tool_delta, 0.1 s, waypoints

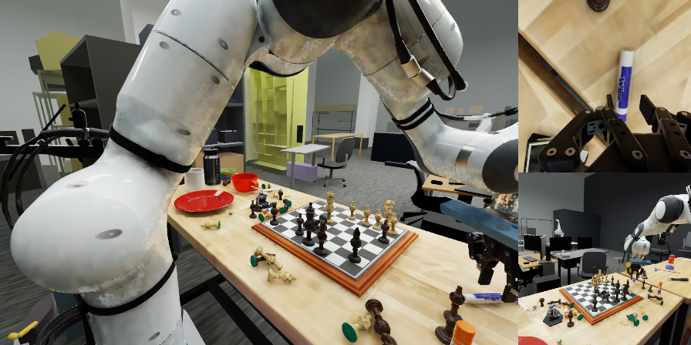R 480 338 360, 1 100 1, -3 -1 100, 41. Camera 370, 0 25 97, 100 0 0

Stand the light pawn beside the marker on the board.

R517496461501502501499
